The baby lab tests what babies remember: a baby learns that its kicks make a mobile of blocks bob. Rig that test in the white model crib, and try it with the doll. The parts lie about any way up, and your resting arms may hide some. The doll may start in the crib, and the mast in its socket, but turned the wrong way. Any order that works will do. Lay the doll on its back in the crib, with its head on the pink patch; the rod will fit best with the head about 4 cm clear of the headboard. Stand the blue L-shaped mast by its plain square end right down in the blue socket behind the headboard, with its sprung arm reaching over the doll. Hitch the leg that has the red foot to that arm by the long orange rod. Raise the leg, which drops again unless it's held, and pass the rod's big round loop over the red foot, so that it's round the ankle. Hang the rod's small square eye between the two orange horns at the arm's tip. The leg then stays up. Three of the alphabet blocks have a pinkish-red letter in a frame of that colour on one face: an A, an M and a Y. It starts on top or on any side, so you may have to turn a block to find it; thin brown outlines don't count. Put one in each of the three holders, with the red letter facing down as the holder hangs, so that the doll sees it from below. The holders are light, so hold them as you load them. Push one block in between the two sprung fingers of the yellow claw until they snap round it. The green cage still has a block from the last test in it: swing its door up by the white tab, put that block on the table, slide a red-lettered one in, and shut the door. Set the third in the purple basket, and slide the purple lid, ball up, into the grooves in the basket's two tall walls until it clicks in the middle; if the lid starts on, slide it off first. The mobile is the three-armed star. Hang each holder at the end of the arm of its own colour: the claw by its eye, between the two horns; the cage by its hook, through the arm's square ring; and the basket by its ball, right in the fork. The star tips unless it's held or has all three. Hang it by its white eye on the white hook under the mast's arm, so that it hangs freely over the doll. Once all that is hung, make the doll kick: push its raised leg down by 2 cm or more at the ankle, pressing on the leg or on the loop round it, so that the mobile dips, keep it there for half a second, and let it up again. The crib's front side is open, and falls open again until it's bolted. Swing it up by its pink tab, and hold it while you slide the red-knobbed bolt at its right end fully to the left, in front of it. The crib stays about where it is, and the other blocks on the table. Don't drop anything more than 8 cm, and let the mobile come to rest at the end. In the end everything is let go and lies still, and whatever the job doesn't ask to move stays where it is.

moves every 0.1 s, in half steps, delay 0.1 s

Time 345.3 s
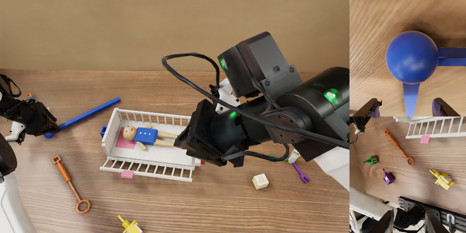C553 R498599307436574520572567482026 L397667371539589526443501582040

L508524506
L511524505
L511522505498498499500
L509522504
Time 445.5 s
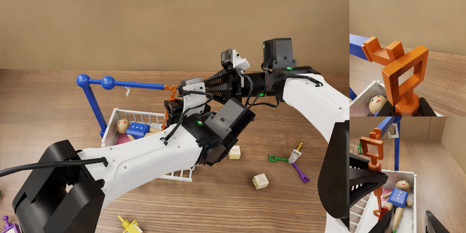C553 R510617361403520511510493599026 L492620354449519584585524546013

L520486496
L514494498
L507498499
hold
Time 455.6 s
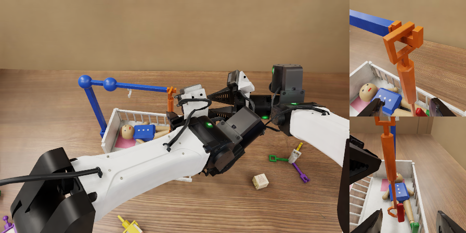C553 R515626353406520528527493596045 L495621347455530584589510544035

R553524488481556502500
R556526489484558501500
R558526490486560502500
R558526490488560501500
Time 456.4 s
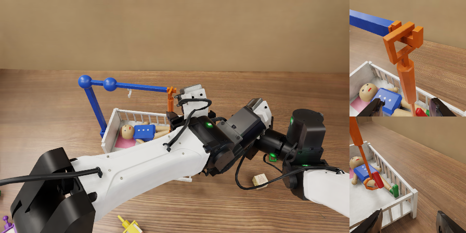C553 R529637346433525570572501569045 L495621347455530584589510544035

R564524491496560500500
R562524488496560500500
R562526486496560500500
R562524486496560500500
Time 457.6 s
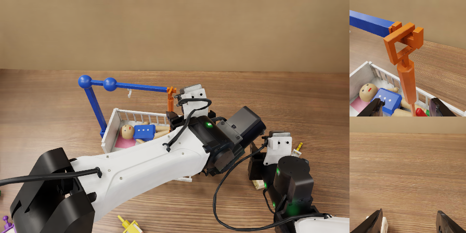C553 R552651339502533594600501497045 L495621347455530584589510544035

R561526474498554499500
R559528471498550499500
R559524471498550499500
R554518471500546500500
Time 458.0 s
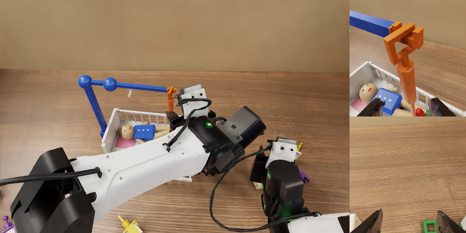C553 R559655337523535591597500475045 L495621347455530584589510544035

R551516473500544500500
R548516474500542500500
R544516477501540498500
R532504484503530499500
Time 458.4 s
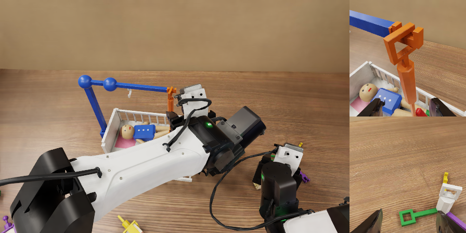C553 R565659334539537584591499458045 L495621347456530584589510544035

R528500487504526500500
R524494492507524499500
R521496493505524498500
R520496492505522498500
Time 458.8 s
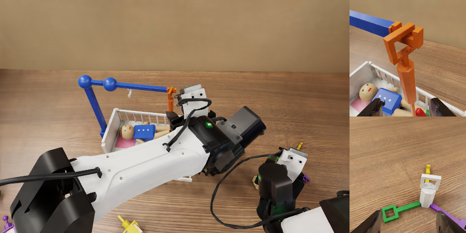C553 R569661332548537580586499449045 L495621347456531584589510544035

R520494490505522498500
R520496490504522500500
R520496490504520500500
R513492495507516499500
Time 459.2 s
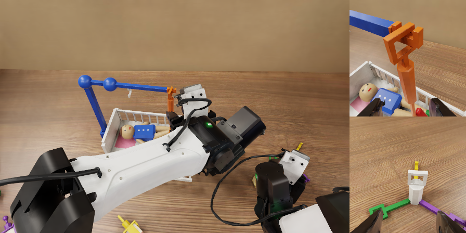C553 R571662330554538575582499442045 L495621347456531584589510544035

R511490496505512498500
R507490499505508498500
R504488500505506498500
R504488500505506498500
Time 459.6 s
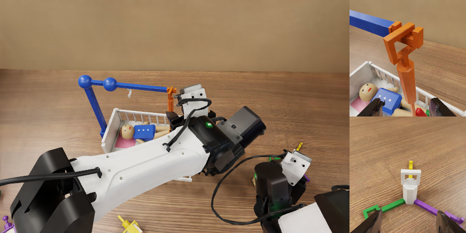C553 R572662330556537574580499441045 L495621347456531584589510544035

R504488500505506498500
R502488501505506498500
R502492501
R500494500
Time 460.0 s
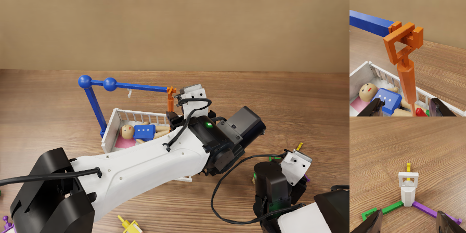C553 R572661330558536574579499439045 L495621346456531584589510544035

hold
hold
hold
hold
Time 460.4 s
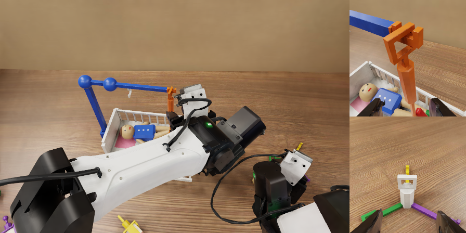C553 R572661330558535573578499438045 L495621346456531584589510544035

R510512512496500500500
R521522521
R527524531
R529524532494498499500
R516518526494494499500
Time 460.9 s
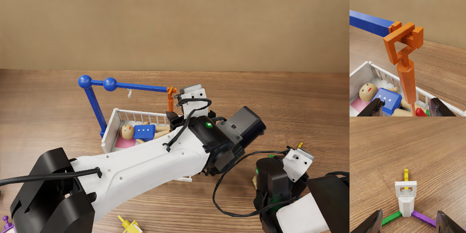C553 R576663334560534572576501436045 L495621346456531584589510544035

R515514525496494498500
R514514522496492498500
R515514520496494500500
R512516517494494499500
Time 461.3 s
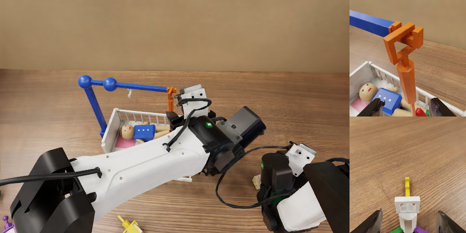C553 R578663337560533573577501436045 L495621346456531584589510544035

R510514516496494500500
R510514516494494499500
R513514515494494499500
R512512517496494498500
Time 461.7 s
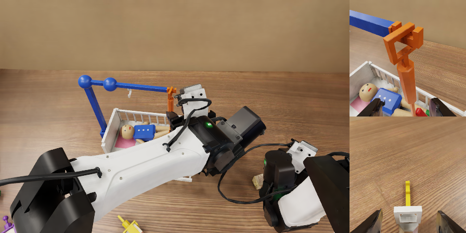C553 R580664340560533573577502436045 L495621346456531584589510544035

R512514512496494500500
R507514508494494499500
R505512504494494499500
R501512503494494499500
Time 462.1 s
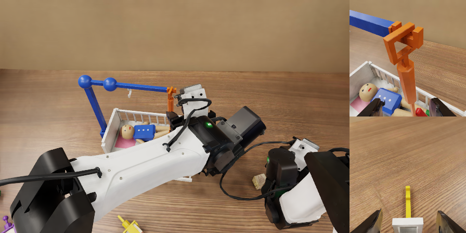C553 R581664341559533573577502437045 L495621346456531584589510544035

R501510503496494500500
R504510502496496500500
R504510502496496500500
R502508501
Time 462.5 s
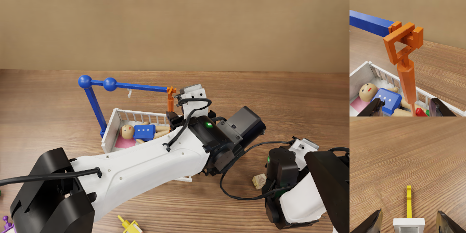C553 R581665341559534574578501437045 L495621346456531584589510544035

R499506502
hold
hold
hold
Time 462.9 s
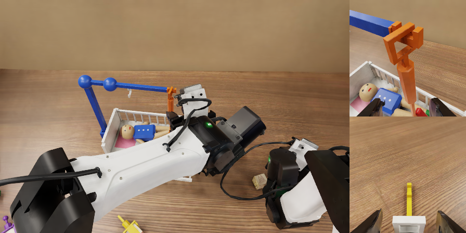C553 R581666341558535574579500438045 L495621346456531584589510544035

hold
R501498498500500500465
R503498499500500500465
R503498499500500500483
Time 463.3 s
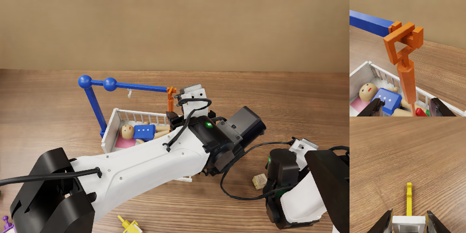C553 R581666341558535574579500439022 L495621346456531584589510544035

R501498498500500500489
R501498498500500500489
R501498498500500500489
L495498491496498505530
L493496483492496507530
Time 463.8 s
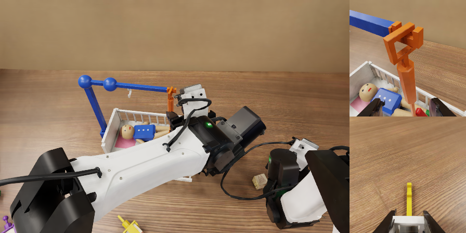C553 R581666341558535574579500439022 L493621345454531583589515544057

L482500464489492514514
L481502453489490514500
L468514456492486512500
L461524466499482506500
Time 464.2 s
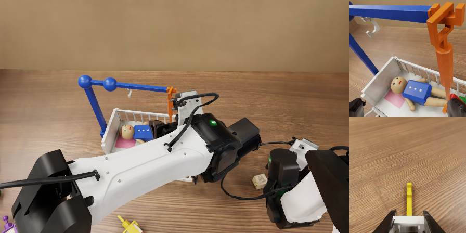C553 R581666341558535574579500439022 L486620337446533578584534543064

L450528469500480504500
L464528478504484502500
L456532481505482498500
L441530480507478495500
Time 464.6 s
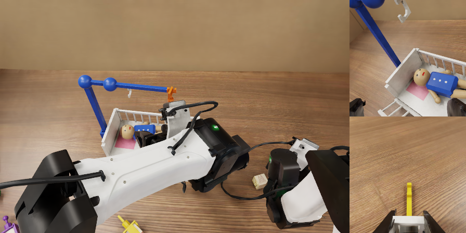C553 R582666341558535574579500438022 L479622332439532573579537549064

L433528478507476495500
L421522479510472489500
L418518480515470483500
L428516483514474485500
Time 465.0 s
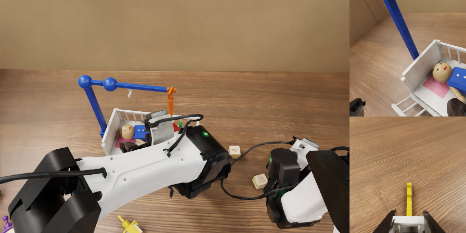C553 R582665341558535574579501438022 L465627328430531564572534561064

L428518483514474485500
L425522481514472485500
L430520484513474486500
L430522484513474486500
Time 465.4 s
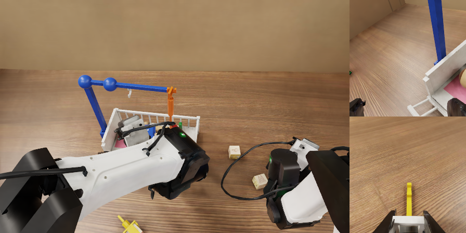C553 R582666341558535574579501438022 L453630325424532557565526572064

L426524482515472487500
L433522483512476490500
L431524482513474491500
L426524482513474491500
